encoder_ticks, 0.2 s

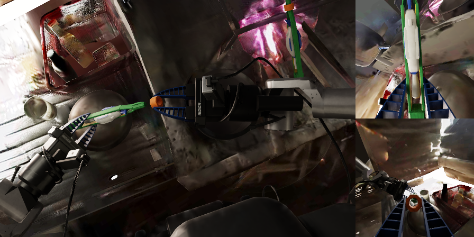R joints -59 -75 84 -114 -50 -32 -67, 376 -10 285, 34 94 -1, 93 -34 -16, 27. L joints -39 80 -77 -95 -138 35 -65, 426 190 151, 59 -77 -25, -67 -29 -68, 28. Camera 183 9 1001, 19 -7 -98, -32 -95 0
1375,1193,3007,751,1477,1687,1282,27,1606,2957,1176,964,482,2445,1309,28

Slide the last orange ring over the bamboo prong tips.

1436,1268,2978,799,1452,1651,1220,0,1606,2957,1176,964,482,2445,1309,0
